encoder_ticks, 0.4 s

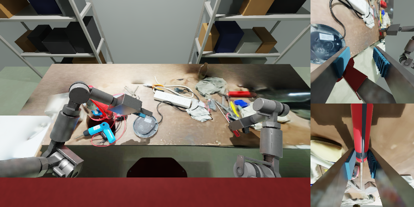R joints 123 -94 106 76 -7 -98 -31, 354 -459 18, 18 6 -98, -30 95 0, 21. L joints -106 -96 121 -107 -41 93 -33, 347 50 192, 1 -73 -69, -24 -67 71, 45. Torso joints 258. Base. Head 0 57. Camera 61 0 736, 54 1 -84, 0 -100 -1
3449,977,3255,2915,1971,931,1693,21,837,953,3424,826,1582,3105,1676,45,258,0,0,2048,2048,2700

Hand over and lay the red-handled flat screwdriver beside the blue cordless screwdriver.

3450,977,3252,2935,1972,903,1695,0,836,953,3424,827,1582,3106,1676,43,258,0,0,2048,2048,2700
